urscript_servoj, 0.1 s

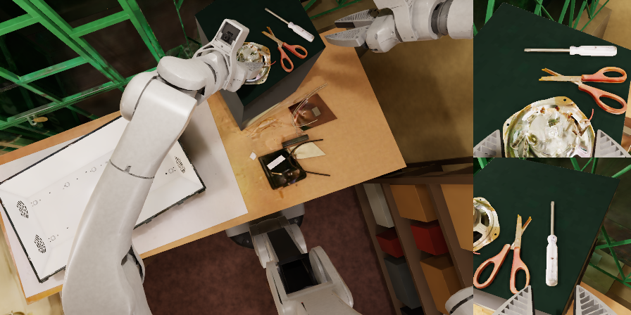R joints 47 -52 -125 -82 93 -54 27, 671 -221 497, 46 37 -81, 62 -78 0, 37. L joints -25 35 92 -77 -93 63 -13, 674 15 490, 40 -46 -79, -76 -65 0, 83. Camera 381 120 1167, 8 -3 -100, -28 -96 0
servoj([0.8247, -0.9108, -2.1814, -1.4287, 1.6153, -0.9445, 0.4670]) # right
rq_move(176) # right
servoj([-0.4326, 0.6076, 1.6116, -1.3495, -1.6173, 1.1042, -0.2328]) # left
rq_move(79) # left

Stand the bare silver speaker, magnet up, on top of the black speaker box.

rq_move(174) # right
servoj([-0.5105, 0.6722, 1.6325, -1.4033, -1.6554, 1.1432, -0.2590]) # left
rq_move(76) # left
